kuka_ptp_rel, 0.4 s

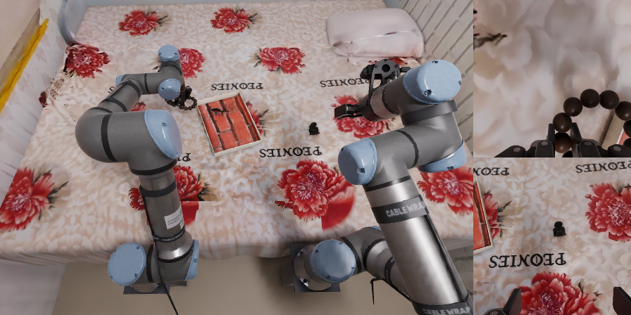R joints -73 -54 -111 -79 81 15, 375 -373 417, 46 -3 -89, -2 -100 2, 88. L joints -86 -124 -83 -60 93 -35, 713 239 89, 7 6 -100, 63 -77 0, 18. Camera -85 -23 999, 49 0 -87, -1 -100 -1

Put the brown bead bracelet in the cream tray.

L: PTP_REL {A1 -8.91, A2 4.77, A3 -9.43, A4 4.60, A5 0.02, A6 -0.52}
L: GRIP(0.0)
